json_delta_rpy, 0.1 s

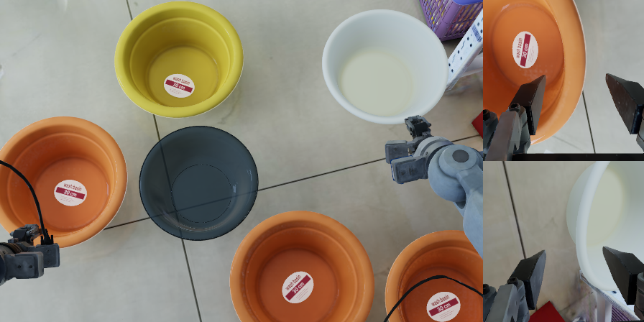R 558 -374 157, 57 0 -82, 81 17 56, 54. L 346 400 158, 33 -13 -94, -94 0 -33, 55. Camera 92 10 1440, 31 -1 -95, -4 -100 0

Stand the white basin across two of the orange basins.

{"right": {"position": {"x": 2.8, "y": -1.6, "z": 0.0}, "rotation": {"roll": -0.2, "pitch": -0.1, "yaw": -0.2}}}
